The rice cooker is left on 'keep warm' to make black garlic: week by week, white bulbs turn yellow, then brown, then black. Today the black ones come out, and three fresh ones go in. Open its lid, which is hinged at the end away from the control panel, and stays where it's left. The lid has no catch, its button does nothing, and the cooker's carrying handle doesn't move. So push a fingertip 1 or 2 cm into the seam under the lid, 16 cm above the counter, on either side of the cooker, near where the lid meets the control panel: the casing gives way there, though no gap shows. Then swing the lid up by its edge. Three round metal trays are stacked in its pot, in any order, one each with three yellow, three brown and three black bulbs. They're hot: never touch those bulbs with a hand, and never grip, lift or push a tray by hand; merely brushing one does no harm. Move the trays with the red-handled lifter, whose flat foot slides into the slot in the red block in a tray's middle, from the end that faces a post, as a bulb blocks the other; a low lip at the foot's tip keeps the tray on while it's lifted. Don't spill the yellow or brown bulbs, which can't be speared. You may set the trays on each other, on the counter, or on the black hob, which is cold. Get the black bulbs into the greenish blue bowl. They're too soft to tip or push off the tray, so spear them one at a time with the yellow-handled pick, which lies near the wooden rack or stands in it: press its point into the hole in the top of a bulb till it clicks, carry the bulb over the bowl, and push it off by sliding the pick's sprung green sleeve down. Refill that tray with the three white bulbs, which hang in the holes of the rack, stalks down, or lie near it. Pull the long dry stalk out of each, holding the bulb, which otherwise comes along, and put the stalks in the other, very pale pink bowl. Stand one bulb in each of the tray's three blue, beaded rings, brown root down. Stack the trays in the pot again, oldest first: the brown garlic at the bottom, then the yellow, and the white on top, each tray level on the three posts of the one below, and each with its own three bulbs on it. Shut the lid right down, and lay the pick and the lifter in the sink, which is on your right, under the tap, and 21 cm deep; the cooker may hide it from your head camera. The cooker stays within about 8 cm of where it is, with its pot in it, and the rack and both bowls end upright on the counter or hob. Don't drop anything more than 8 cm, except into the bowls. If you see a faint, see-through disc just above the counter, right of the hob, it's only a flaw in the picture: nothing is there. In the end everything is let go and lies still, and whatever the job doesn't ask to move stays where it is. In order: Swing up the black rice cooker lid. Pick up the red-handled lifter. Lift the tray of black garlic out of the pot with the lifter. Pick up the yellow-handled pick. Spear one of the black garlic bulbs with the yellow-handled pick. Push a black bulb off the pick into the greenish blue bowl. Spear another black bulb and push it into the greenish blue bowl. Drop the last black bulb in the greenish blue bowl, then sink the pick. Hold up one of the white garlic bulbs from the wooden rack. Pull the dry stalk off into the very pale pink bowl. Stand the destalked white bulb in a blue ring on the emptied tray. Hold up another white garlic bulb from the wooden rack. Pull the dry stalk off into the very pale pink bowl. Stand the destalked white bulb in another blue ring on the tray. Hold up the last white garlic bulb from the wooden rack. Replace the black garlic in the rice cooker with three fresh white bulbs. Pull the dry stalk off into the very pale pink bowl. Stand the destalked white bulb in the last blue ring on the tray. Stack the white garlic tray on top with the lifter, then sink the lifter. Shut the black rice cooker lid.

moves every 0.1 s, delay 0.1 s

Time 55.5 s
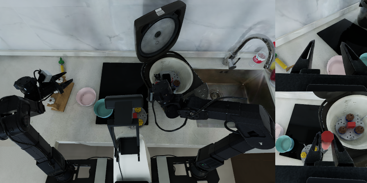C567 R518653328484561578599511512020 L408674351563526573576500435050

R518472509502518501490
R522472511503518500490
R525473512504519499490
R527481512504519498490
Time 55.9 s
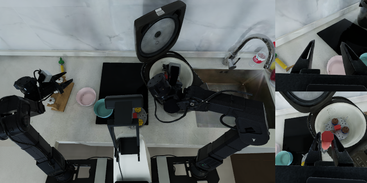C567 R527644332505558581598511485020 L408674351563526573576500435050

R528487513503519497490
R529497511502520496490
R528504510502520494490
R525512508501518493490
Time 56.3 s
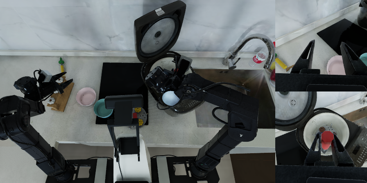C567 R539640337530554578591509459020 L408674351563526573576500435050

R522514506501515493490
R517512504501511494490
R510512503500506496490
R505512502500503498490
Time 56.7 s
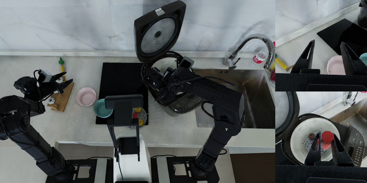C567 R546645339548550572582503443020 L408674351563526573576500435050

R504512500
R504509499500502499490
R504507499
R503507500
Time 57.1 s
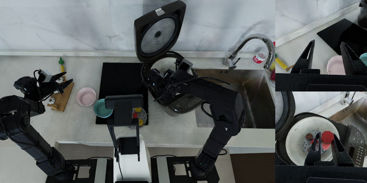C567 R547650340551549570580502440020 L408674351563526573576500435050

R503507500500501499490
R503506500
R502504500
R502501500
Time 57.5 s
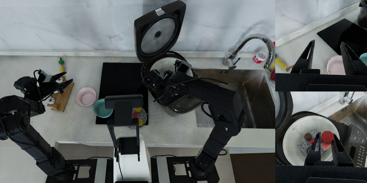C567 R548653340552549570580501440020 L408674351563526573576500435050

R502499500
R502498500
R501498500
R501498500
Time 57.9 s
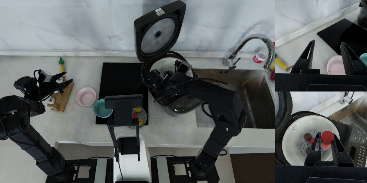C567 R548653340552549570580501440020 L408674351563526573576500435050

hold
R497501508
R494503514
R492504516
R494504510
R497507504
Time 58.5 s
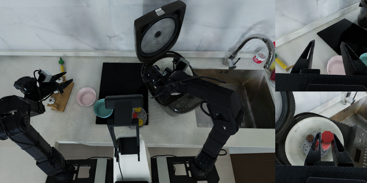C567 R546654344552549570580501440020 L408674351563526573576500435050

R499509501
R500511500
R500509500
R500508500
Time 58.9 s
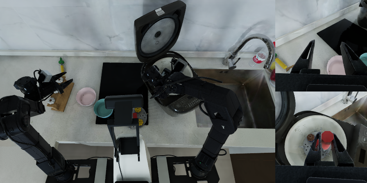C567 R546657345552549570580501440020 L408674351563526573576500435050

R500508500
R500507500
R500504500
hold
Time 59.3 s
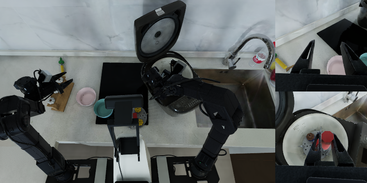C567 R545660345552549570580501439020 L408674351563526573576500435050

hold
hold
R500502503
R500505505
R500504504
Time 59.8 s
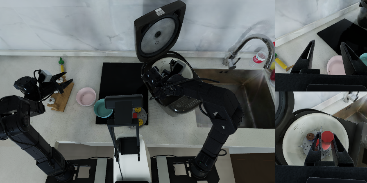C567 R545660346552549570580501440020 L408674351563526573576500435050

R500504503
R499505505
R499505504
R499505505
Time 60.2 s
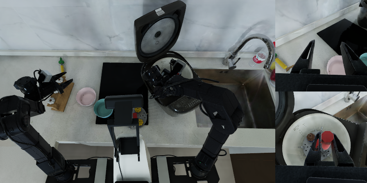C567 R546661347552549570580502440020 L408674351563526573576500435050

R498506506
R499505504
R499503502
hold
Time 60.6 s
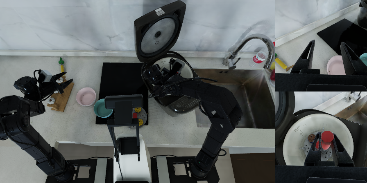C567 R545662349552549570580502439020 L408674351563526573576500435050

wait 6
R500500501
R499498503499500499490
R499499507
R499499509
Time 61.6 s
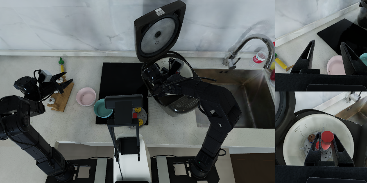C567 R545662350553549570580500440020 L408674351563526573576500435050

R500499508
R500499508
R500499508
R500499508
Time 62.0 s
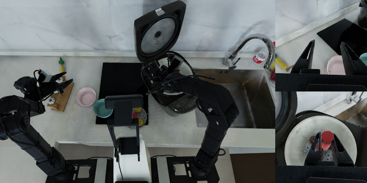C567 R544662353553548570580500440020 L408674351563526573576500435050

R500499506
R500499503
R501499501
R501499501
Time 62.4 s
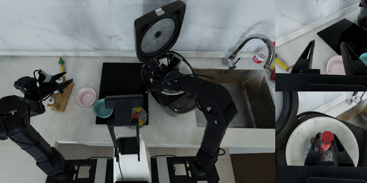C567 R544662354553548570580499440020 L408674351563526573576500435050

hold
R501499501
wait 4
R499495500
R498491500501500501490
R497489499
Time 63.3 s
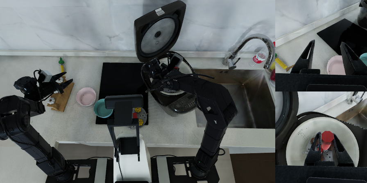C567 R544662355553549569580499440020 L408674351563526573576500435050

R497489499
R497474499500496500490
R497460500500492500490
R498449500502491502490
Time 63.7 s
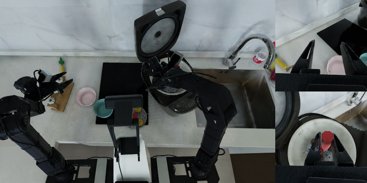C567 R544657355551550570582497442020 L408674351563526573576500435050

R500446499503492503490
R493453494503488502490
R485459490503485502490
R477469484502482503490
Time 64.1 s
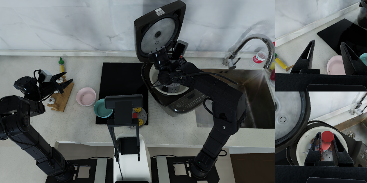C567 R542641355540550577589497455020 L408674351563526573576500435050

R474476482502481503490
R472483480502480502490
R472487479501480502490
R472492479501480502490
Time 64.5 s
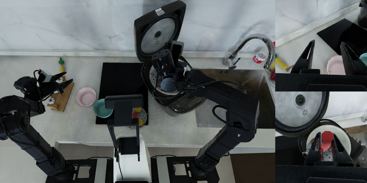C567 R532633348518549585598498480020 L408674351563526573576500435050

R472494479501480502490
R474497478501480503490
R474498478501480503490
R475500478501481502490
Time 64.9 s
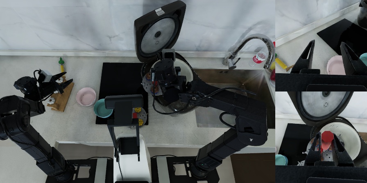C567 R521633340494549587600499508020 L408674351563526573576500435050

R474501478501480502490
R474502477501480502490
R475502477501481502490
R485499486500488502490
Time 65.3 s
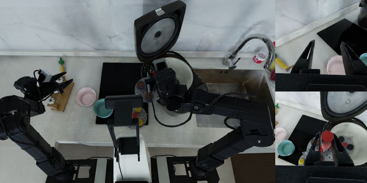C567 R511636332471549582594499534020 L408674351563526573576500435050

R487500488500489502490
R487501487501488502490
R486502486501488503490
R492499491501493502490
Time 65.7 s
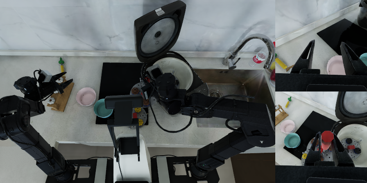C567 R505638327458550576587499549020 L408674351563526573576500435050

R495499494501494502490
R495500494501494502490
R496502494501494502490
R498501496501495502490
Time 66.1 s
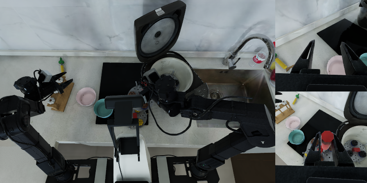C567 R502641325451549572582499557020 L408674351563526573576500435050

R498500497500496502490
R498499497501496502490
R497500496501496502490
R498499497501497502490
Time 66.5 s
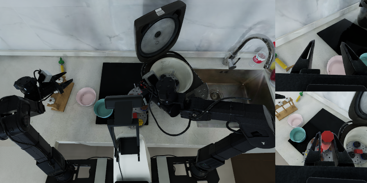C567 R500643323447550568579499562020 L408674351563526573576500435050

R500496498
R500493499
R500493499
R500492500
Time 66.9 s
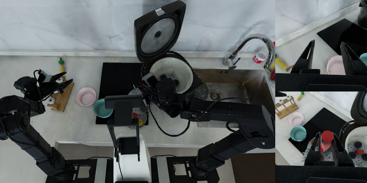C567 R500645323445550567578499563020 L408674351563526573576500435050

R500492500
R500494500
R500496500
R500498499
hold
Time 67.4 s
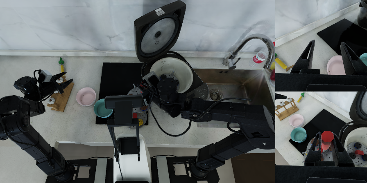C567 R500643323445548568578500563020 L408674351563526573576500435050

hold
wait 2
R499515499500494500490
R499528498500489500490
R504535500499492498490
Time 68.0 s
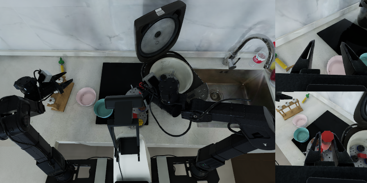C567 R499645322438546564572501569020 L408674351563526573576500435050

R505525501499496498490
R503518502500496499490
R502517502500496500490
R502520501499497499490
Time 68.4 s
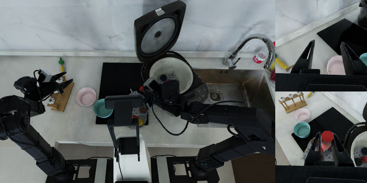C567 R499653322433547558566501575020 L408674351563526573576500435050

R501518500499497498490
R501515501500497498490
R502512501500498499490
R502512501499498499490
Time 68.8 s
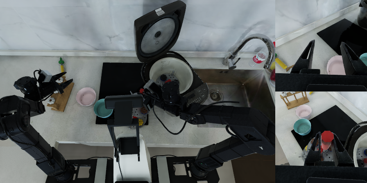C567 R499658321430547554562500579020 L408674351563526573576500435050

R501512501499498499490
R501512501499498499490
R502510501
R502507501
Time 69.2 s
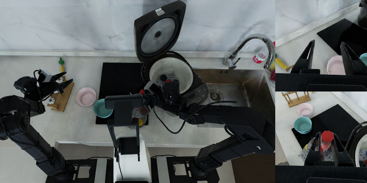C567 R499661321429547551559501581020 L408674351563526573576500435050

R501504501
R501503501
R501503501
R501503501
R501503501
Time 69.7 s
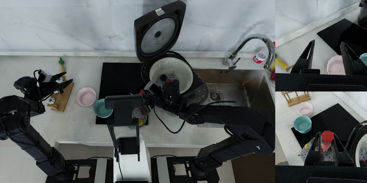C567 R500662321429548551559501581020 L408674351563526573576500435050

R500502500
hold
hold
hold
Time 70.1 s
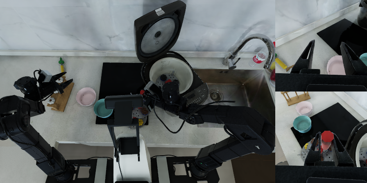C567 R500663321429548551559501581020 L408674351563526573576500435050

R493502490
R486503479500500501490
R481505471
R480506470
R486511478
